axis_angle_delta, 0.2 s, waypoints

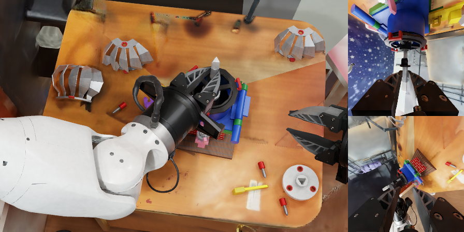R 384 -185 193, 51 75 -42, -62 -2 -79, 30. L 469 -53 215, 77 -57 -27, 59 80 0, 12. Camera 95 19 924, 39 -1 -92, -2 -100 0

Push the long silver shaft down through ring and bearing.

right position: 0.0 0.0 0.0; gripper: 3.1
left position: 0.0 -0.1 -0.3; rotation: -0.18 -0.55 -0.82 0.2; gripper: 0.0
